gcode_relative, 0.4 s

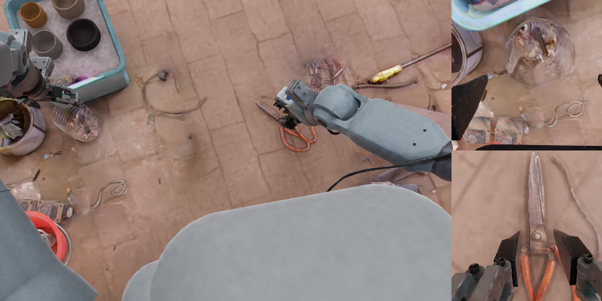R 417 -187 38, 26 23 -94, 68 -74 0, 33. L 495 394 195, 0 0 -100, -17 -99 0, 100. Camera 98 35 1189, 21 -4 -98, -17 -98 0

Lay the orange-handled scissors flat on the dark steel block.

T1 G91 G1 X-1.1 Y4.0 Z-0.9 A0.1 B0.1 C-0.2 S33.8
T2 G91 G1 X0.0 Y0.0 Z0.0 A0.0 B0.0 C0.0 S101.4
